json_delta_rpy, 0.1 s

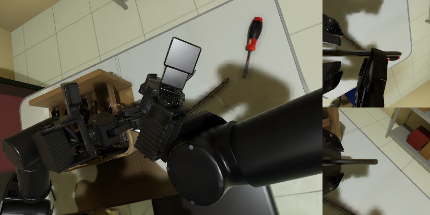R 413 -114 234, 58 16 -80, -49 -71 -50, 13. L 354 -66 226, 23 -67 -70, -50 -70 51, 31. Camera 230 -273 727, 22 34 -92, -23 -89 -38

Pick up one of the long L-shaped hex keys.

{"right": {"position": {"x": -0.2, "y": -0.2, "z": -0.3}, "grip": 0.00}, "left": {"position": {"x": 0.2, "y": 0.4, "z": 0.6}, "grip": 0.00}}
